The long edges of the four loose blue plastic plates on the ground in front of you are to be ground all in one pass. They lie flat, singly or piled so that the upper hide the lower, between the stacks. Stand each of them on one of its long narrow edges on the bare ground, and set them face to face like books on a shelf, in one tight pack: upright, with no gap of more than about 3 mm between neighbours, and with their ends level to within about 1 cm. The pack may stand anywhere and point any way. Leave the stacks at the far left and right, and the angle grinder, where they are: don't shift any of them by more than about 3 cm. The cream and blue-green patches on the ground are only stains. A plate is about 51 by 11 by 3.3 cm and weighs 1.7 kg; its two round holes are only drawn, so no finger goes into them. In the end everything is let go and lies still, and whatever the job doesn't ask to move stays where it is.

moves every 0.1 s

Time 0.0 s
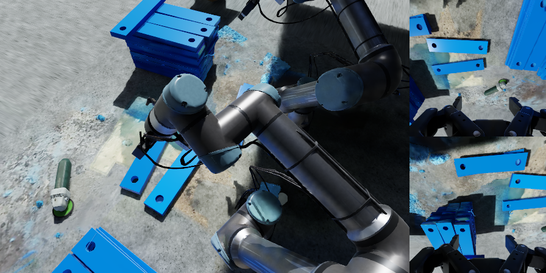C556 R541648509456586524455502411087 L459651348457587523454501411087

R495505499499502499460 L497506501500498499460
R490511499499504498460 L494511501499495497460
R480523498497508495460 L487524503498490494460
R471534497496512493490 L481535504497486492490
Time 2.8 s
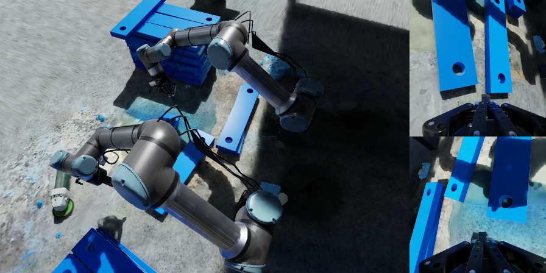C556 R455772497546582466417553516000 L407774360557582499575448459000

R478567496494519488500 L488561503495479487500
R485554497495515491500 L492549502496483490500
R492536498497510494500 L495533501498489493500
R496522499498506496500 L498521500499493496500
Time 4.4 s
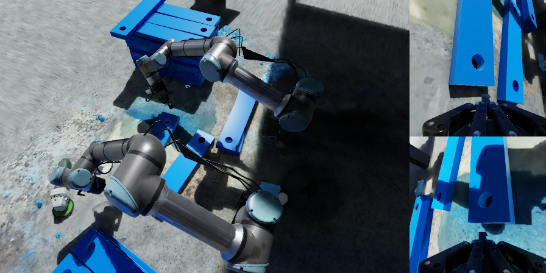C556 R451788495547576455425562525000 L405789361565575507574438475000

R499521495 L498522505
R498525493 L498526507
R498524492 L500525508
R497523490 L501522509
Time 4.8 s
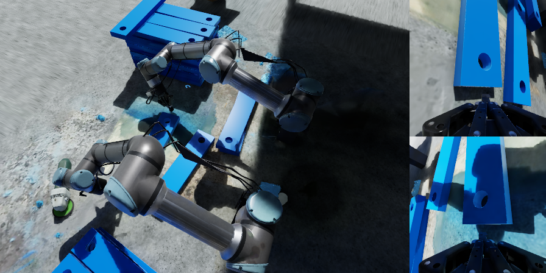C556 R450793494547576455425561526000 L404794362565576506574438475000

R497517490 L502516509
R497511490 L502510509
R496505491 L502505509
R497502492 L502502508
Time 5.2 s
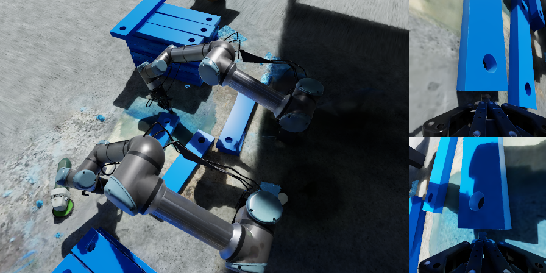C556 R450797492547576455426562526000 L405797364565576506575438475000

R497500492 L502500507
R497499492 L502499507
R497498492 L502497507
R497496492 L502496508
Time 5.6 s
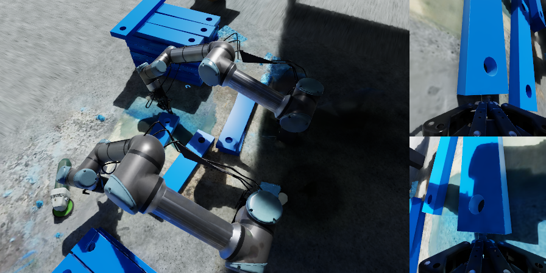C556 R449797491547576455426562526000 L405797366565576506575438475000

R497495492 L501494507
R496493492 L501493508
R496491492 L501490508
R496488491 L501488508
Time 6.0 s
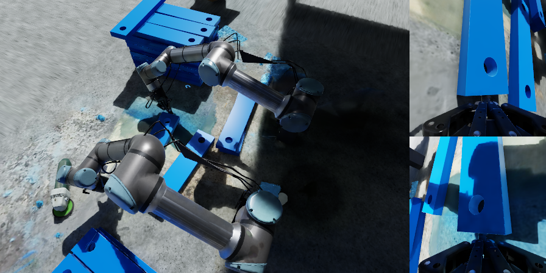C556 R449796491547576455426562526000 L405797366565576506574438475000

R495486491 L501486508
R496484491 L501485508
R496487491 L501488508
R496490491 L502490508
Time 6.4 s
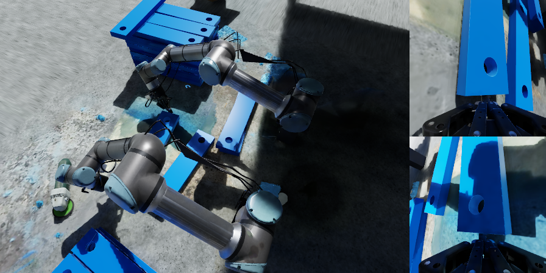C556 R449794491547576455426562526000 L405794366565576506575438475000

R496492491 L502493508
R496494491 L502495508
R496495491 L502496508
R496495491 L502496508
R496495491 L502496508
R496495491 L501496508
R496496491 L501496508
R496496491 L501496508
R496496491 L501496508
R496496491 L501496508
R496496491 L501496508
R497492492 L502492509
R498488493 L503489510
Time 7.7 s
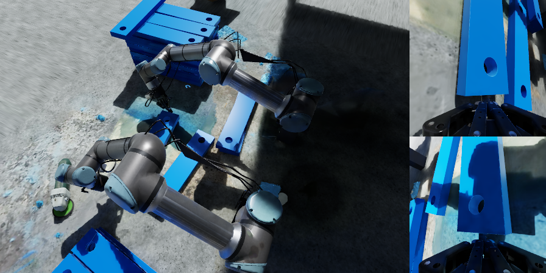C556 R449793491547576455426562526000 L405794366565576506574438475000

R500481496500500502500 L505481513502501501500
R503475498500500504500 L507476515503501503500
R508469503502501509500 L511469521505501508500
R513465508504501514500 L515464526506501513500
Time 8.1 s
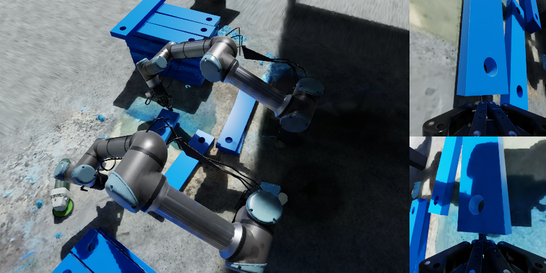C556 R450789491545578456424559527000 L406789367563578506576441474000

R520463513507501521500 L520462532509501521500
R524462515509501527500 L523460535511501526500
R528465518511501532500 L526463538513502531500
R531467520512501535500 L529465541515502534500
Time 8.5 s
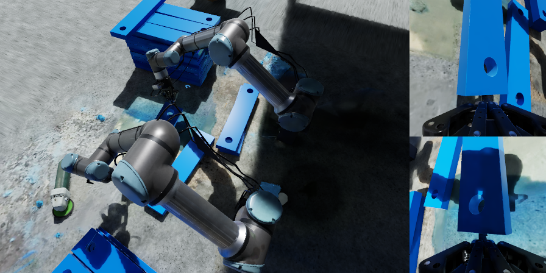C556 R456781497528588461414541532000 L410781372546588512586459469000

R533472523513501536500 L531469543515502535500
R534475524514502537500 L532472545516502536500
R535479526514502537500 L533476547516503536500
R536482527514502537500 L533479548516503537500
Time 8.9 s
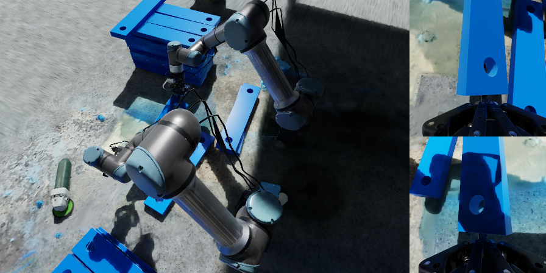C556 R464776504500596472407510536000 L416775381519596521593489465000

R536486528514501537500 L533483549517503537500
R536489529515501537500 L534486550517503537500
R535493530515501537500 L534489550517503536500
R534496530515501537500 L534492550517503536500
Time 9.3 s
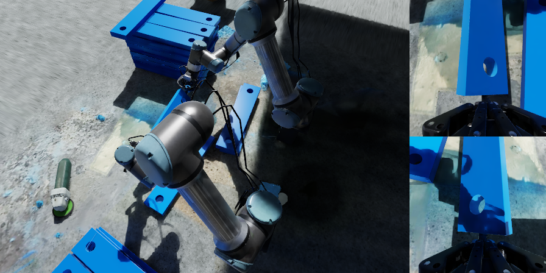C556 R473774513470594484410477537000 L422773390490594533590523464000

R532501530515500537500 L533497550517503536500
R531505531516500537500 L532503550517502536500
R526513530515500536500 L529510549517502535500
R522518528515500535500 L525515547517502534500
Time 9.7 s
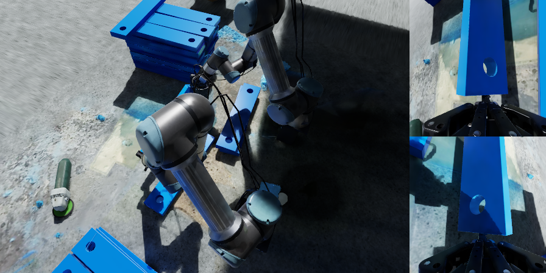C556 R481776522443582496422447533000 L428775400464582544578553467000

R513522523513499532500 L518519542516502531500
R506524519512499529500 L512522537514502528500
R499522513509499523500 L506520530511502523500
R494519508507499519500 L501517526509502518500
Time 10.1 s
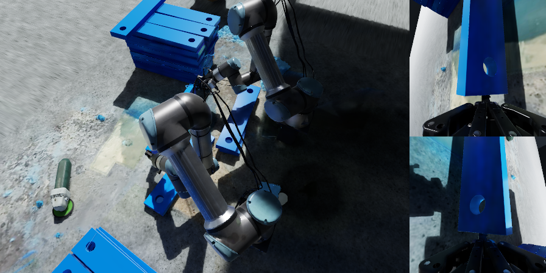C556 R483781528426567504436428528000 L430781406447568551565571472000

R490515505504499513500 L498512522506502513500
R488512503502499508500 L496510520504502508500
R488510502501499505500 L496507519503502504500
R488508500500499503500 L496505517502502502500
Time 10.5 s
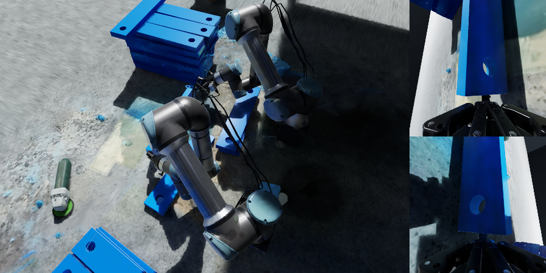C556 R481785531420560507444421525000 L428785409441560554557578475000

R490505498 L498503515
R491504497 L499501512
R496502503 L497501503
R500500510 L495501495
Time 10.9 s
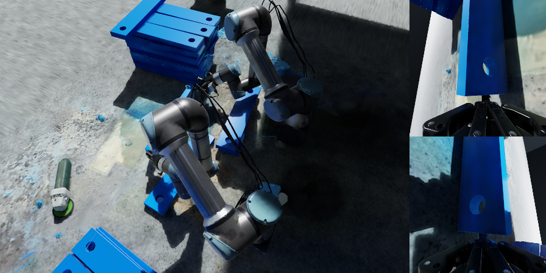C556 R480787532419559507444421525000 L426786410441560555557579475000

R502499512 L494500491
R505499516 L493499487
R504499515 L494500488
R503498511 L496500491
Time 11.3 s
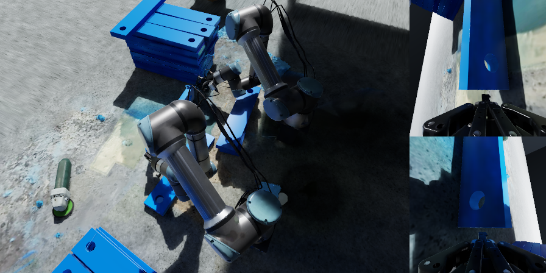C556 R481787534419558505444421525001 L425786408442559556556579475000

R501498507 L498500495
R500498504 L499500497
R499498503
R499498502
